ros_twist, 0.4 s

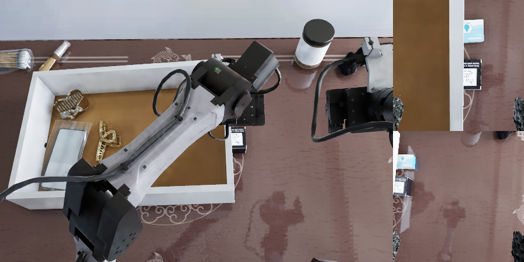R 275 -272 319, 49 -1 -87, 2 -100 3, 94. L 352 -68 175, 34 -7 -94, -5 -100 6, 94. Camera -4 -1 860, 42 0 -91, -5 -100 -2

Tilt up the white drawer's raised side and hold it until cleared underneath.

right_twist: {linear: {x: 0.000, y: 0.000, z: 0.000}, angular: {x: 0.00, y: 0.00, z: 0.00}}
right_gripper: {position: 0.094}
left_twist: {linear: {x: 0.001, y: -0.008, z: -0.051}, angular: {x: -0.01, y: -0.01, z: 0.01}}
left_gripper: {position: 0.094}
